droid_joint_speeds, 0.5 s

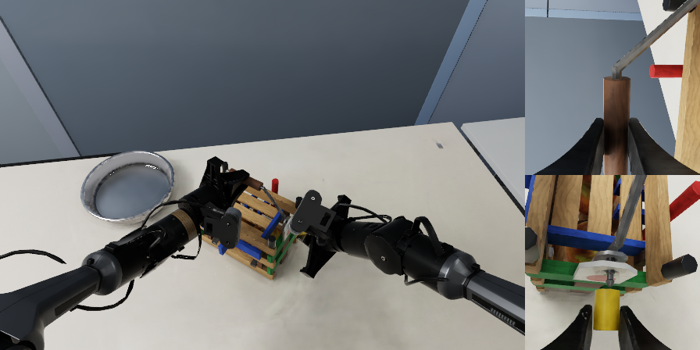R joints 30 85 -49 2 20 -32, 344 -113 150, 52 39 -76, 78 -58 24, 16. L joints -20 105 -55 37 -36 61, 426 5 232, 66 -73 -20, -16 12 -98, 18. Camera 0 7 746, 65 -7 -76, -10 -99 0

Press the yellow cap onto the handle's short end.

[0.00, 0.03, -0.03, 0.00, 0.01, 0.00, 0.99, 0.00, 0.00, 0.00, 0.00, 0.00, 0.00, 0.96]
